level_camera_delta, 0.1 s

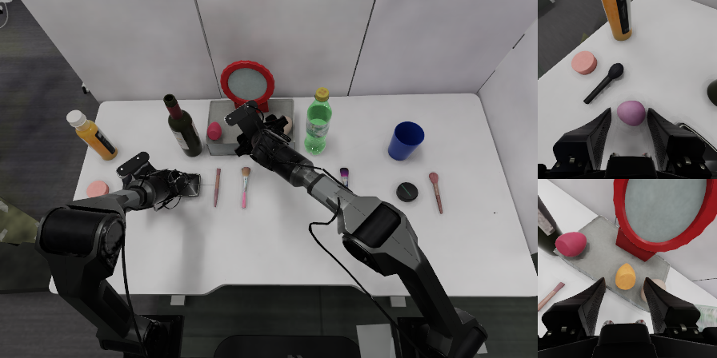R -64 732 491, -18 70 69, 85 -25 47, 62. L -359 821 369, -45 83 33, 72 11 68, 58. Camera 854, -4 90 43, 100 5 0

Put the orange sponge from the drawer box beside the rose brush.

R498527517500499501501 L518452503498512496509
